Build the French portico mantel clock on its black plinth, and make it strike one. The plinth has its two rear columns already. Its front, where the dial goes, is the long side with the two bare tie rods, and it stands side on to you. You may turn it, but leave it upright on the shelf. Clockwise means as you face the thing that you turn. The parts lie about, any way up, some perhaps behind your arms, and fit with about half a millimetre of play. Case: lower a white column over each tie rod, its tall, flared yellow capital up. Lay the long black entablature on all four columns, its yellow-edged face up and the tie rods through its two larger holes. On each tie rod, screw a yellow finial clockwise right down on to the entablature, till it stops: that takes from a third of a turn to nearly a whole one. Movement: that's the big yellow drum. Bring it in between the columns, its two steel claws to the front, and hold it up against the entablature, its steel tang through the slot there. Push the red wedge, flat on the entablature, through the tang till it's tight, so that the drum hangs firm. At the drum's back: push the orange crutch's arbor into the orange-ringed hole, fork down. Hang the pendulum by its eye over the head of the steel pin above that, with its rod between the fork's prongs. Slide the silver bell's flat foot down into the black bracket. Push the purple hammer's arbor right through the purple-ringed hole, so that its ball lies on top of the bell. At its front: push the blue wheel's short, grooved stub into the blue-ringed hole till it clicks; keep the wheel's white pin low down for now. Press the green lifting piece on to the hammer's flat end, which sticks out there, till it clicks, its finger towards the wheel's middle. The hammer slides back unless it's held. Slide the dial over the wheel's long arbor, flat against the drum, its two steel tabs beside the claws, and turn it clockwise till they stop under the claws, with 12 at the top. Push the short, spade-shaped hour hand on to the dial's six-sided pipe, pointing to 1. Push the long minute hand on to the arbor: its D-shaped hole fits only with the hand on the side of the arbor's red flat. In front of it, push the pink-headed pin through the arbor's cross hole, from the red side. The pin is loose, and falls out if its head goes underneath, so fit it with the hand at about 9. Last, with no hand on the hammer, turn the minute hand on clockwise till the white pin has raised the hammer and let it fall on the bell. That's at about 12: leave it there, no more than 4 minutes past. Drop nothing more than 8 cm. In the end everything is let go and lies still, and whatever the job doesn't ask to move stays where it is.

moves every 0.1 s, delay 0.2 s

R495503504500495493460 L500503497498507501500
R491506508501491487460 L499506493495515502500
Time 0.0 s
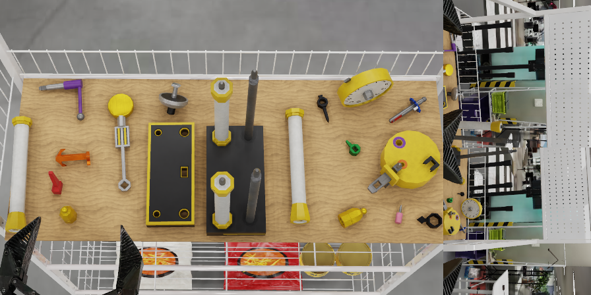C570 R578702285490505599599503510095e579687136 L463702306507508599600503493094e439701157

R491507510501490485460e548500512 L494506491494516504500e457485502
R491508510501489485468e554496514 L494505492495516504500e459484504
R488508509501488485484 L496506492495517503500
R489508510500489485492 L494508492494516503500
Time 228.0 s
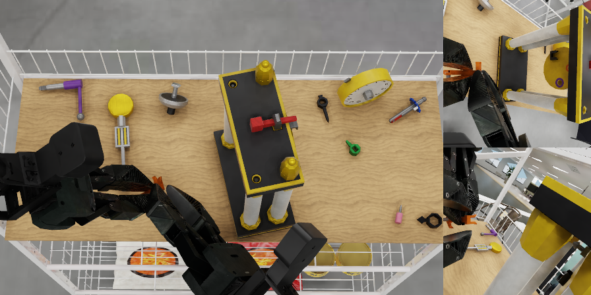C570 R482724318442520579555581520027e587702214 L480727316565572522530501405005e399659230

R499500502
R500499501500500501481
R500499501500500501481
R501500501500500500486
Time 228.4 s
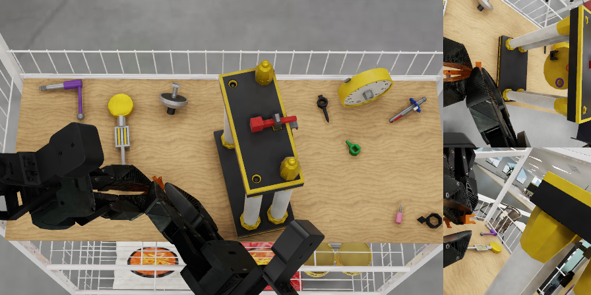C570 R481724318442520579555581520024e586702215 L480727316565572522530501405005e399659230

R502501501
R502501501
R502501501
R502501501
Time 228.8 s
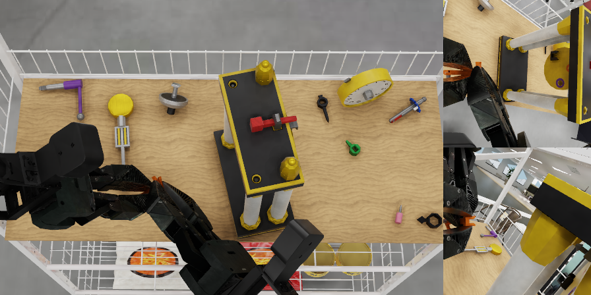C570 R481724318441520579555581520012e586702215 L480727316565573522531501405005e399659230

R502501501
R502501501
R502501501
R502501501
R502501501
R502501501
R502501501
R502501501 L500500500500500500514
R502501501 L500500500500500500509
L497497499500500500506
R497498499 L495495499
R497498499 L486486497
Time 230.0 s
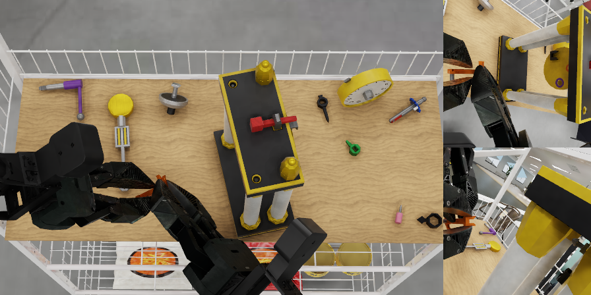C570 R482724319442521579555581519012e587702215 L480727316565572522530501405013e398658230

R497498499 L480478495
R497499499 L480479497
R498499499 L487484497
L493493498
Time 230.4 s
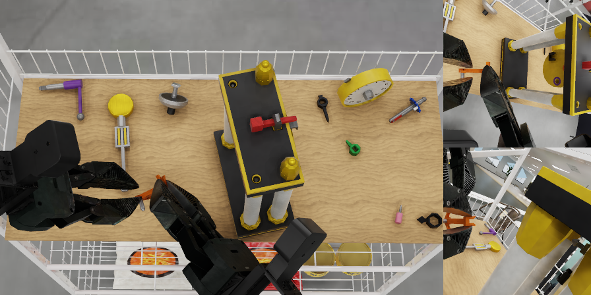C570 R482724319442520579555581519012e586702215 L475721314566572522530501405013e395655227

L497498501
hold
hold
hold
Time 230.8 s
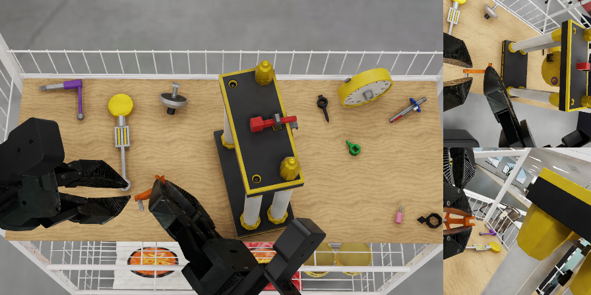C570 R482724319442520579555581520012e587702215 L472718313566572522530501405013e393653225

R501486494502495499490 L499500500500500500508
R504472489503489498490 L499500500500500500508
R505467491504489498504 L499501501500500500506
R505465492505489498500
R503465488505487498490
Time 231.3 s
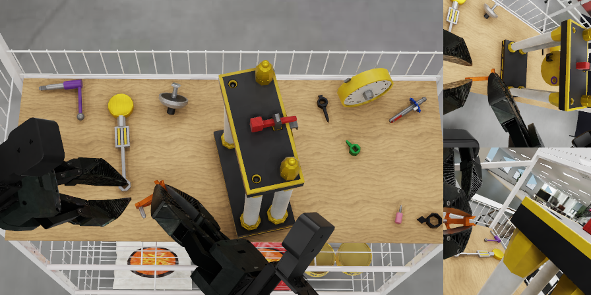C570 R483718316435520573554580527012e594699217 L472718313566572522530501405020e393653225

R505467492505490498490
R505463489505488498504 L509490499497501494500
R506457485505484497500 L518480499493501487500
R512452489507483497490 L520475502492501485500
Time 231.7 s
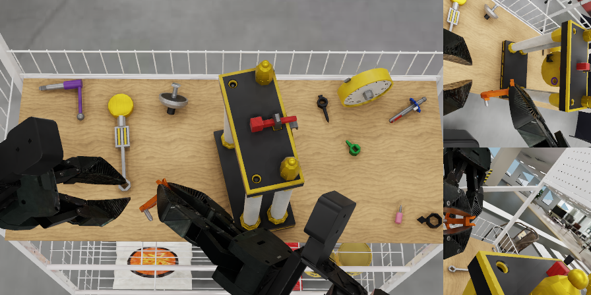C570 R485706311424518562551576540012e604692221 L473717313567571521530500405021e394654225

R514454491507483497490e522473513 L519476502492501485500
R525463500507484496504e520471513 L519476502493501485500
R535466508507484497500 L519477502493501485500
R538476515506487496490 L517480502493501487500
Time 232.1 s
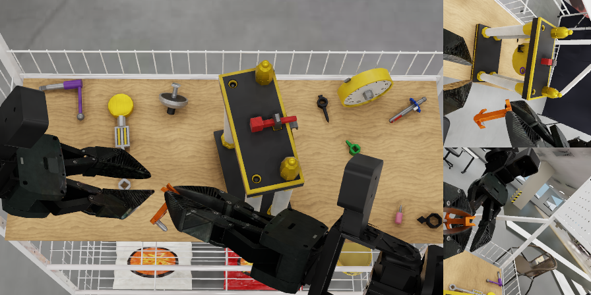C570 R489689305411518541541571558012e615680227 L482707313582556511525483405021e396655229

R534481516505489497490 L514483502494501489500
R531485513504490497504 L512484501495501490500
R532485514504491497500 L513484501495501490500
R532484513504490497490 L514483501495500490500
